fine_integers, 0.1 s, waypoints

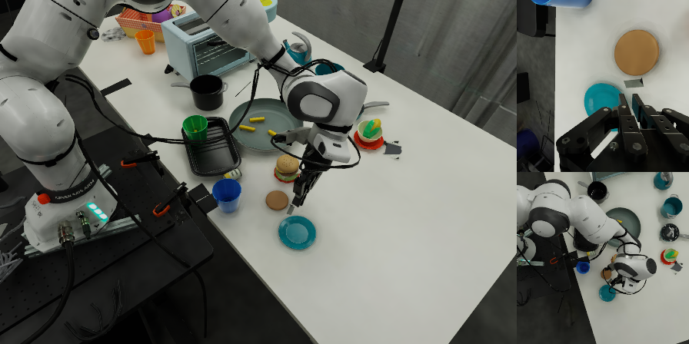R 438 -330 51, -48 -10 -87, 85 19 -49, 13. Camera 44 -638 791, 39 48 -78, 78 -63 0
43775,-32981,5054,-17350,-21561,5569,1285

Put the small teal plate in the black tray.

44498,-36163,4854,-15911,-20548,7696,1392
